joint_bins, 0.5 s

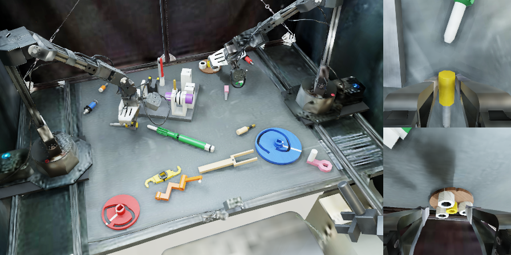R joints -36 7 38 -56 30 -88, 306 -194 51, 58 10 -81, -17 99 0, 56. L joints 22 0 46 -4 40 46, 98 207 14, -2 -9 -100, -93 38 -1, 19. Camera -712 228 864, 64 -19 -74, -29 -96 0

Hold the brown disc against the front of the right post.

128 128 128 128 128 128 236 127 109 118 130 157 125 0
